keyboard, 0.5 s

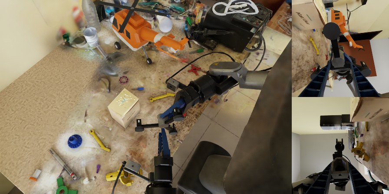R 60 581 236, -82 1 -57, 1 100 0, 34. L 53 574 175, 1 -2 100, 9 -100 -2, 45. Camera 733, 0 88 48, 100 0 0

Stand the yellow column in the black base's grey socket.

R> a1 f2 i3 q1 j1 x34 L> a22 f7 s24 e27 j27 x6
